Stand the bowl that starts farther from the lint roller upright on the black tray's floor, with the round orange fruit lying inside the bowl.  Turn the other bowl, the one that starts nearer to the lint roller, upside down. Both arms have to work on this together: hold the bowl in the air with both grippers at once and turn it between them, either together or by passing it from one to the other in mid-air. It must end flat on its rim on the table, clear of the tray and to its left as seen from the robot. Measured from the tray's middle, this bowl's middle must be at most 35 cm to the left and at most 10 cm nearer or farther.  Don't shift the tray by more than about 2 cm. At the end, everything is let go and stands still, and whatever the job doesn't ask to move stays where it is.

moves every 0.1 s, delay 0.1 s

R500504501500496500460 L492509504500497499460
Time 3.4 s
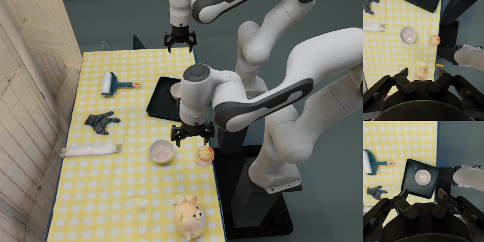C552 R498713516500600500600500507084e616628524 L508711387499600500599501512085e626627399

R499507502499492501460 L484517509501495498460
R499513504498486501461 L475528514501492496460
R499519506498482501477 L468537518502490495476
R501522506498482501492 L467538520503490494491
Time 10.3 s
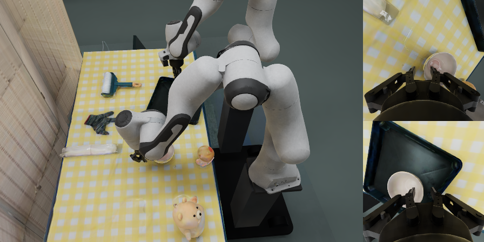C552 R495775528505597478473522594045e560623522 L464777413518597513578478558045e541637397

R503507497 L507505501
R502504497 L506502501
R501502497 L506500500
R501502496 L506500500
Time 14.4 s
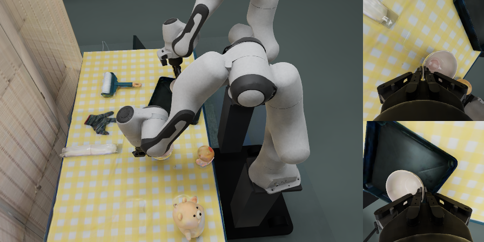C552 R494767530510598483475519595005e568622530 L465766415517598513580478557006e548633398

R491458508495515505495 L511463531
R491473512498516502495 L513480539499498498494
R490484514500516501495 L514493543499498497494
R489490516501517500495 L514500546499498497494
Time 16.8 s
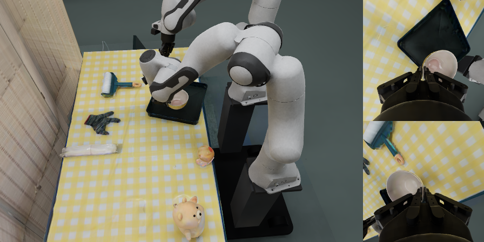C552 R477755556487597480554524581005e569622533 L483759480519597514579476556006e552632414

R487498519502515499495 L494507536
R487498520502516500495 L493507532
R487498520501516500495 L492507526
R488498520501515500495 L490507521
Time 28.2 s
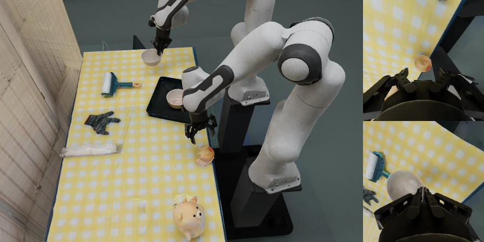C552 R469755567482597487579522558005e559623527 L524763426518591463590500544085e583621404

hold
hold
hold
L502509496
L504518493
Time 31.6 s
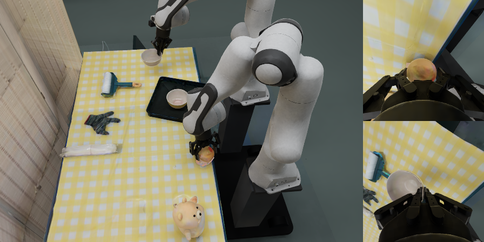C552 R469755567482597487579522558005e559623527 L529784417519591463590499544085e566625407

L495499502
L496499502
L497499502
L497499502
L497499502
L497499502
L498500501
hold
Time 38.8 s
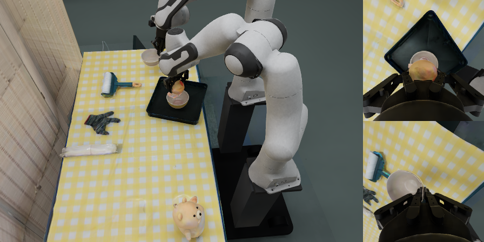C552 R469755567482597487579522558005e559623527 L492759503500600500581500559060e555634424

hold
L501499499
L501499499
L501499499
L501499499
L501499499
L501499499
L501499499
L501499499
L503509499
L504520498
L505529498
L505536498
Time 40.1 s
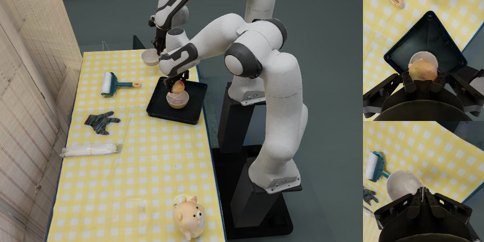C552 R469755567482597487579522558005e559623527 L493761503500600500581500559059e554635425

L503537498
L500535498
L498531498
L498529498
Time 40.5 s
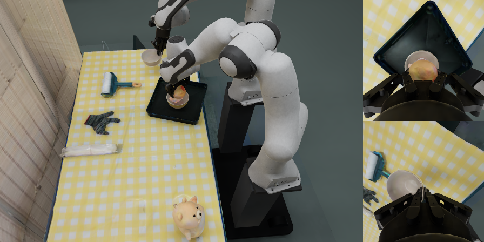C552 R469755567482597487579522558005e559623527 L494770503502600501580498560059e551638426

L497520498
L497513498
L497507499499501502519
L496504499499501502519
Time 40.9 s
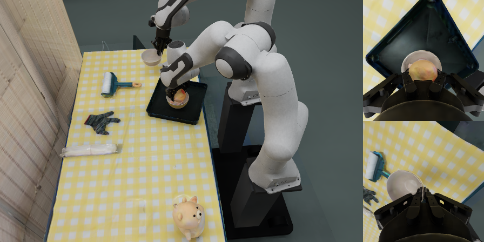C552 R469755567482597487579522558005e559623527 L495775503502600501580498560059e549640428

L496503499499501502519
L497503498498501502515
L497504498
L497504498
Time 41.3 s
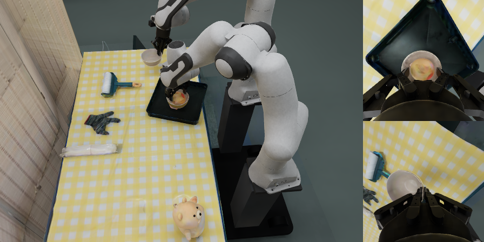C552 R469755567482597487579522558005e559623527 L495775503502600501580498560079e549640428

L497504498
L497504498
L497504498
L497503499
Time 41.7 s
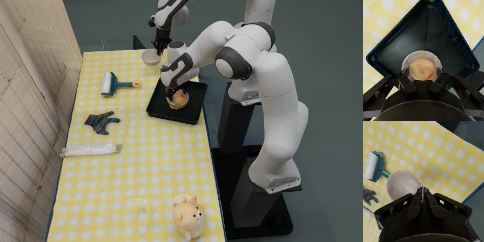C552 R469755567482597487579522558005e559623527 L494775502501600500580499559079e549640428

L498503500
L499502500
L499493500
L498483500
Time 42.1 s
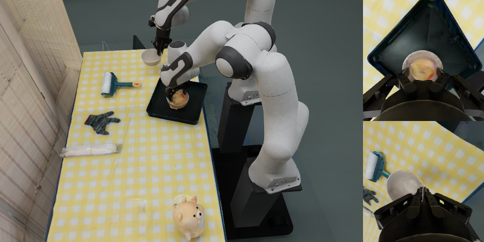C552 R469755567482597487579522558005e559623527 L494775502500600500581500559079e549639428

L499468500
L500455499
L503459498
L501455493500500498461
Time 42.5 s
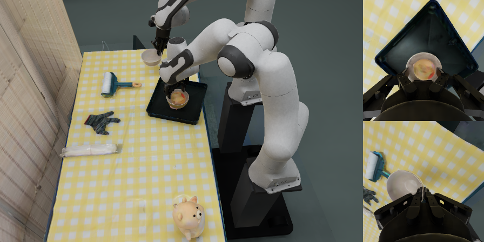C552 R469755567482597487579522558005e559623527 L492767503498600499581502559079e552637427

L499455489501500497461
L497453486501501495462
R500498493501500499495 L489458479501502495477
R499496485503500499495 L483463473501503494493
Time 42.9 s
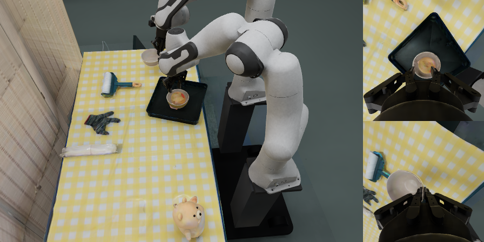C552 R469755567482598487578522558005e560623528 L489755501497600498581504559040e556633423

R498495478503501499495 L479468470501503494500
R498496478 L486479477501503494500
R497495469504502500495 L485482477502503494500
R497494463506502499495 L484483477502503493500
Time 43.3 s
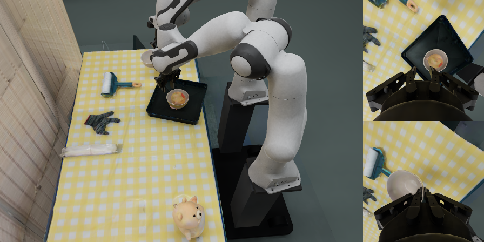C552 R469753563485598490578518560005e563622529 L481748492498600497582503558040e557631419

R496493454507502499495 L480480473502504493500
R495494461505502501495 L485482479502503494500
R496494460505502501495 L484481478502503494500
R497494461506502500495 L483480477502504494500
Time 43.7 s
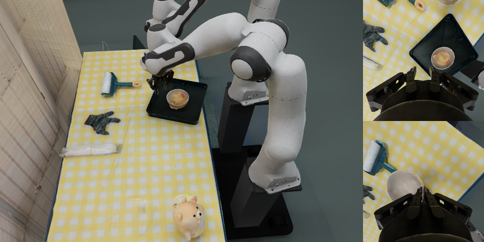C552 R467750551488599497578511562005e568622530 L473744485500600497583502556040e556631417

R498493456507502499495 L480478474502504493500
R499496465505502499495 L486482481503504494500
R501496464505502498495 L484482480503503494500
R501495464506502498495 L483482479503504493500
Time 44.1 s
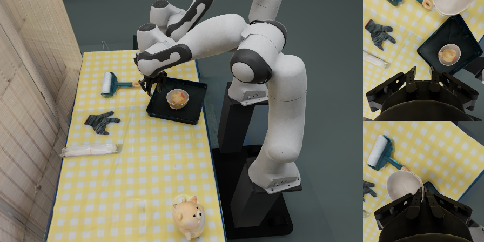C552 R466748539488599504577507563005e570621530 L466740477501600496584501555040e555631415

R501494459507502497495 L479481476503504493500
R501495467505502498495 L484485483504504493500
R499495466506502499495 L481485483504503494500
R497494465508502499495 L479486482504504493500
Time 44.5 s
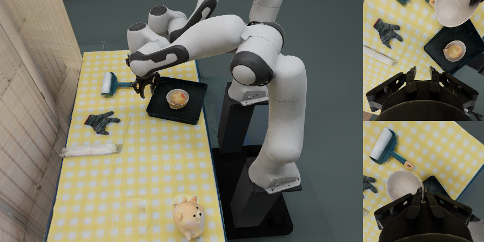C552 R466746528489599510577502564005e571621528 L459734469503600494585501553040e553631413

R496493459510501500495 L475485480504504493500
R496495466508501500495 L481489486504504493500
R495495463508501502495 L479488485504504493500
R495496462510501504495 L478487484504504493500
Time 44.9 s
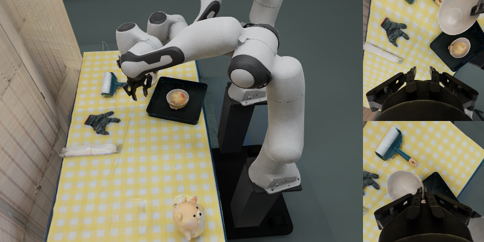C552 R466744518488598517576498565005e572621526 L452730461505600493586499551040e551633412

R495496457512501506495 L474484480504505493500
R496499465509501504495 L480488486505504494500
R496500462510501508495 L480488487505504494500
R494501461512500513495 L481489488505504494500
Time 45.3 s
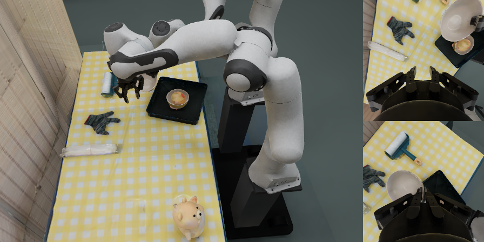C552 R465741507481594527576497565005e572620523 L444726454506600493587498550040e547635411

R493503459514500517495 L488492494505504494500
R495506454515499518495 L493495499505503495500
R498510454514498518495 L499498503505503495500
R498513456514498519495 L503499506505503495500
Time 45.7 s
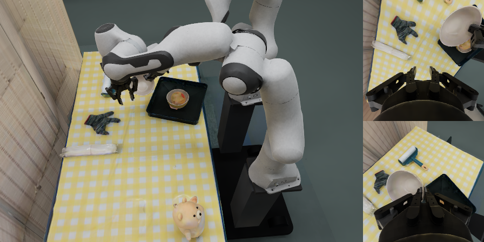C552 R463737496461583540574503567005e572620520 L440725451508599493587497549040e544637410

R497515457514498519495 L504499506505503496500
R496515459514499517495 L504498506505503496500
R496515467510499512495 L504498506505503496500
R494515469509499511495 L504498506505503496500
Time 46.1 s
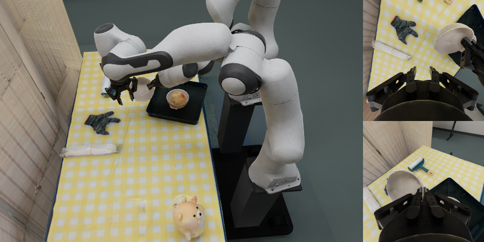C552 R463737486445568548571508570005e570621515 L440725451508599493587497549040e544637410

R492514473508499510495 L504498506505503496500
R493514476507500509495 L504498506505503496500
R495516476506500507495 L503498505504502496500
R496516478505500506495 L502499503503501497500
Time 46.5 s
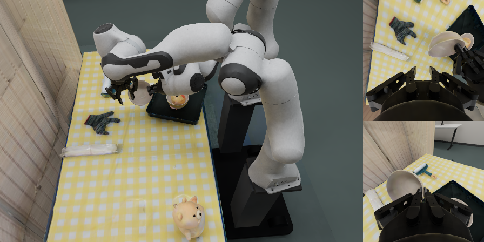C552 R462736481437558552569510572005e567622510 L441724452510599495588493547040e544637410

R496516480505500505495
R497517481505500505495
R497517481504500505495 L501500502
R498517481504500505495 L501500502
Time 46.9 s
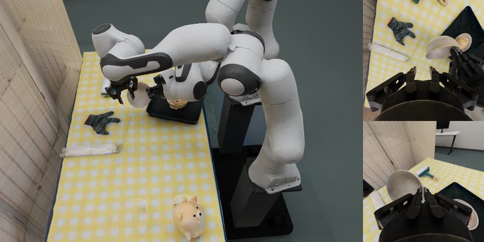C552 R461736478434552554568511573005e565623507 L441724452511599496588492547040e543637410

R498518484503500503495
R499518487
R499518489
R499517491
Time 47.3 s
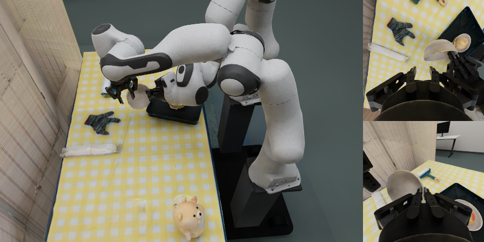C552 R461736476432549554567512573005e564623505 L441724453511599496588492547040e543637410

R500517491
R500517491
R500518491
R500517492
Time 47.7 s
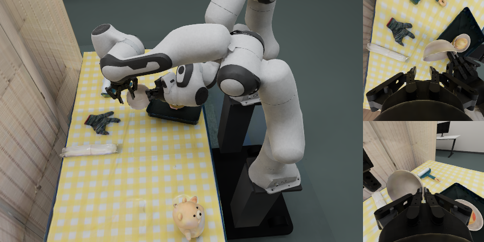C552 R461737475432549554567512573005e563624504 L441724453512599497588491547040e543638410

R500514495
R500511497
R500508499
R500507499
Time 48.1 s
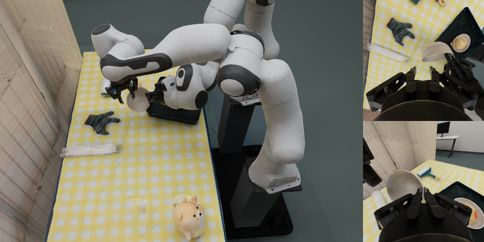C552 R461738474432549554567512573005e562625502 L441724453512599497588491547040e543638410

R500507499
R501507499
R501507499
R501507500
R501508500
R501508499
R501508499
R501508499
R501508499 L499510502
R501508499 L498519505500501499500
R501507499 L498528507
R500505499 L496532509500502499500
R500503500 L495529509
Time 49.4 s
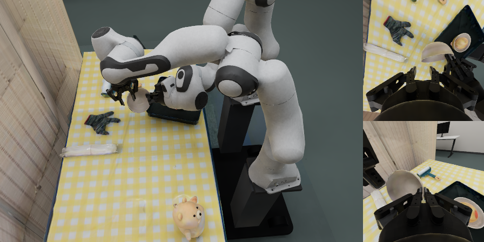C552 R461740474432549555567511573005e561625502 L442731454515599497588488546040e540640410

L495525508
L495519506
L495514505499501503500
L496509504499501503500
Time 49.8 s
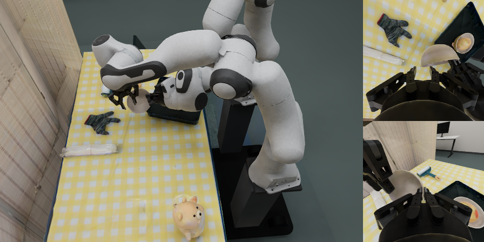C552 R461740474432549555567511573005e561625501 L441737455516599497588487545040e538642411

L497508504499501503500
L497508503499501503500
L497510503499501503500
L497512502499501503500
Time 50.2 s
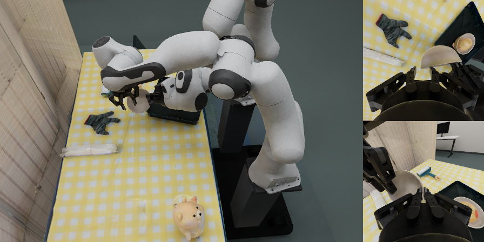C552 R461740474432549555567511573005e561625501 L441739456516599497588487545040e537643411

L498511502499501503500
L498508501499501503500
L499505501498501503500
L499503501498501503460
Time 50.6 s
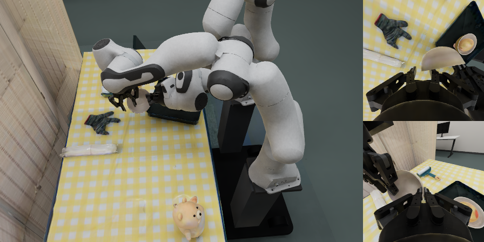C552 R461740474432549555567511573005e561625501 L441741456516599498588487545040e536643412

L499502501498501503460
L499502500498501503460
L499502500498501503476
L499502500498501503491
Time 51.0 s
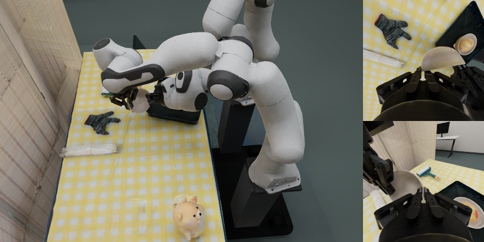C552 R461740474432549555567511573005e560625501 L440741456515599498588487545007e536643412

L500502500498501503493
L500502500498501503494
L500502500498501503494
L500502500498501503494
L500502500498501503494
L500502500498501503494
L500502499498501503494
R501499497 L501502498
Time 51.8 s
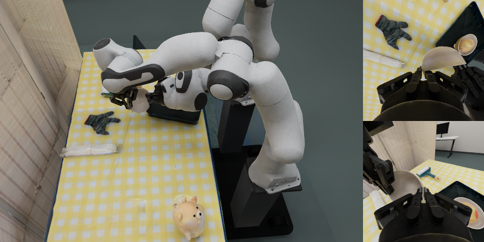C552 R460740475432549556568511573005e560625501 L440741457515599498589488545006e537643412

R501499497 L501502497
R501499497 L501502497
R501499497 L501502497
R501499497 L501502498
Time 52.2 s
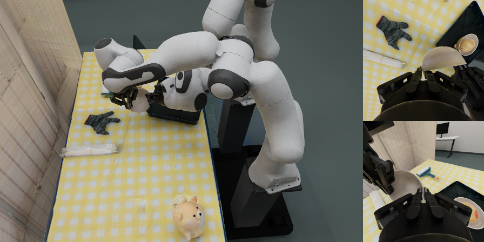C552 R461741475432549555568511573005e560625501 L440741457514599497589489544006e537643412

R501499497 L501502498
R500499498 L501502498
R500498498 L501501498
R500498499 L501501499
R500498499
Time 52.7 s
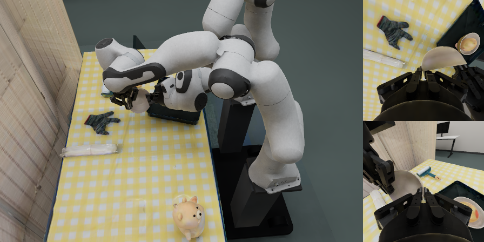C552 R461741474432549555567511573005e560625501 L440741457513599496589490544006e537643412

R500498499
R500498500
R500498500
R500498500
R500498500500500500525
R500498500500500500525
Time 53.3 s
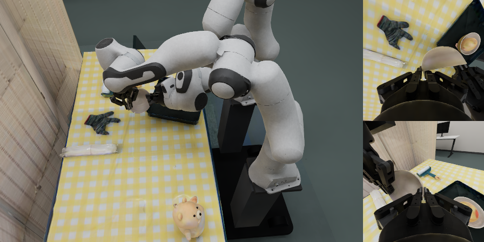C552 R461741474432549555567511573005e560625501 L440741456512599496589491544006e538642412

R500498500500500500525
R501499502501500500513
R502501505 L497496498
R502501506 L496495497
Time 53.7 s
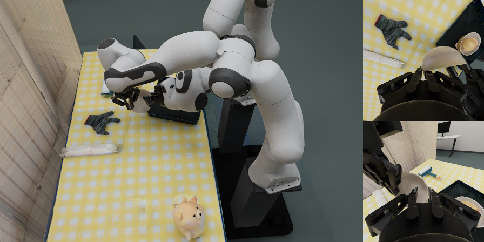C552 R460740472432549554567512574030e561625501 L442743457513599496589490544006e538642413

R502501506 L496495497
R502501506 L496495498
R502501506 L496495498
R502501506 L497495499
R502501506 L497495499
R502501506 L497495499
R509496500 L497495499
R517491493 L497495499
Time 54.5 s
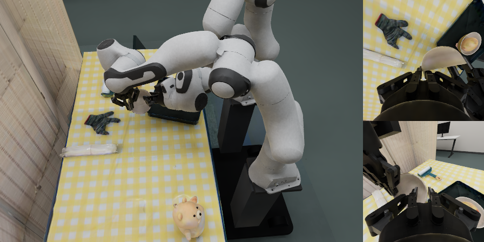C552 R460740473432548555567512573030e561625501 L441743457513599496589491544006e538642412

R527481495 L497496499
R536473499 L499497499
R533476504
R525480521
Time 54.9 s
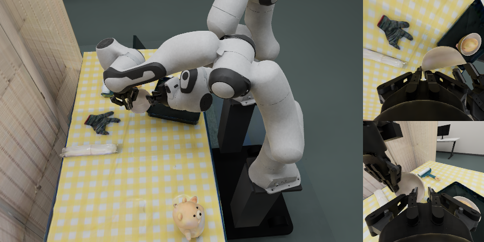C552 R466734471431547555566511574030e565623504 L440742457512599496589491545006e538642412

R516486536
R511491547499502498500
R507492552498502498500 L503499498503502499494
R504492552 L506500498505503500494
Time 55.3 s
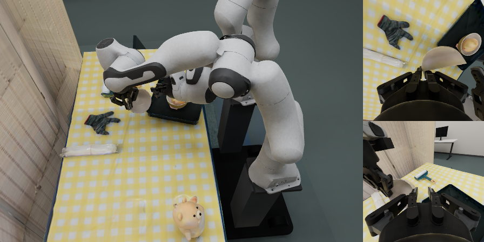C552 R470730482432547557568510572030e572621512 L440742456512599496589491545006e538642412

R502491549498498499500 L508500498508505501494
R503491544498497499500 L514500497514509503494
R503492539498497499500 L522500496520512504494
R504494525497497499500 L528500494524513504494
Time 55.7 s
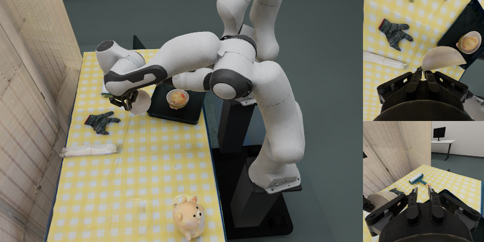C552 R470728496433547557569510572030e578620519 L440742456509599504593490537006e540640409

R503497513497498499500 L532499490525514505494
R502498504498498499500 L533499489525514506494
R500500500498498499500 L533499490525514507494
R499501499498498499500 L532499492524514507494
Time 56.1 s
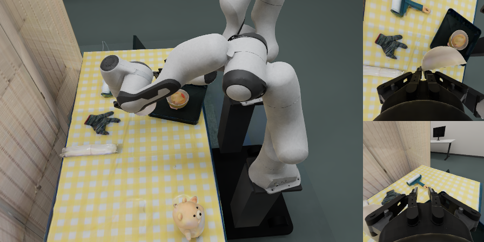C552 R471727499433547557569510572030e581620523 L446742453507596527597487519006e546634402

L531500492524514507494
L529500493524513507494
L527501494524513507494
L526503494524512507494
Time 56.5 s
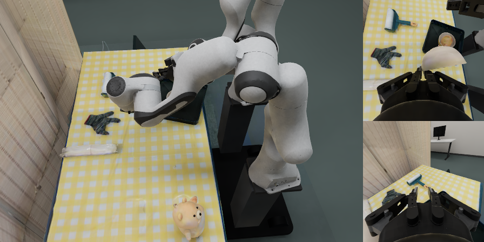C552 R470727499433548556568511572030e581620523 L453742450508587549600491501006e551631397

L526504496525512506494
L526505498525513504494
L525506500526513503494
L521509503527512502494
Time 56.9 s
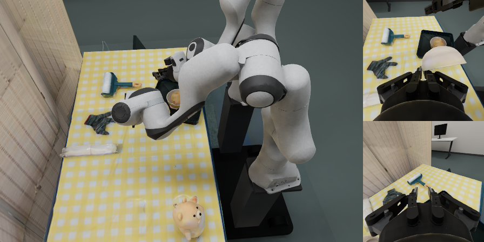C552 R470727499432549555568511573030e582620524 L461743447512574566599497485006e551631393

L518513505528511501494
L515517508529511499494
L513519509530511499494
L509519510530511498494
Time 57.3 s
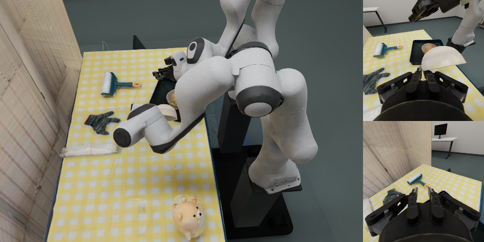C552 R470727499432549555567511573030e582620524 L469748446523557579596502471006e545635387

L505518511531510498494
L503517511531510498494
L502516510530509498494
L498512509524506498494
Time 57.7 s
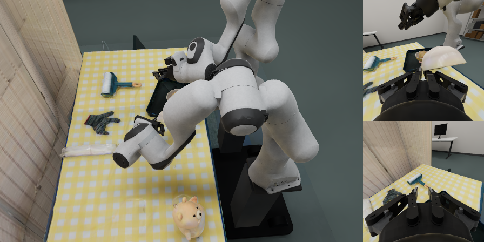C552 R470727499432549555567511573030e582620524 L474753448535534587591508460006e535645380

L498510507520505499494
L499508505517505499494
L501505504516506500494
L502506503514506500494
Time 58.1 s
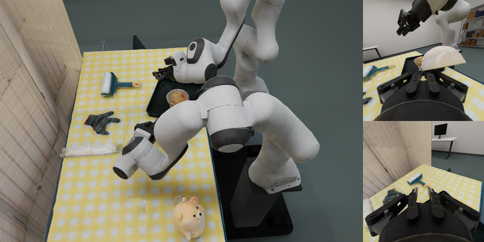C552 R470727499432549555567511573030e582620524 L475756449540519590590513458006e528655375

L500505502512505500494
L500506501511504500494
L501506501512505500494
L502506501512505500494
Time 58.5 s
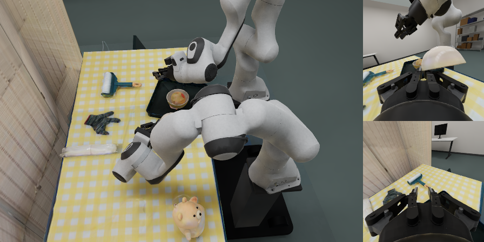C552 R470727499432549555567511573030e582620524 L476758449544511589588516455006e525661373

L500505501510503501494
L498504501507502501494
L497502501505501501494
L498499500504501501494
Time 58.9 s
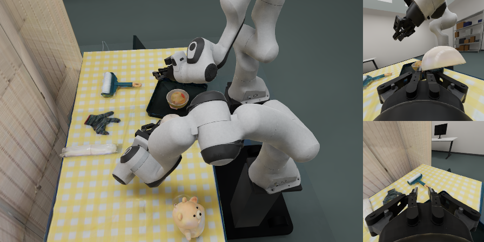C552 R470727499432549555567511573030e582620524 L477760449546506589587519454006e523665372

L498499500503501501494
L499499500503501501494
L499499500503501501494
L499499500503501500494
L499499500503500500494
L500507500502501504494
L500515500500501507494
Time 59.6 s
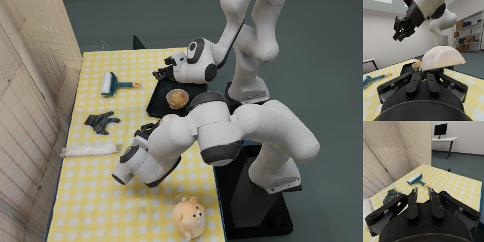C552 R470727499432549555567511573030e582620524 L477759449546506588586519453006e523666372

L501527501498501513494
L500538503495501516494
L502538505495501515494
L504535506496502513494
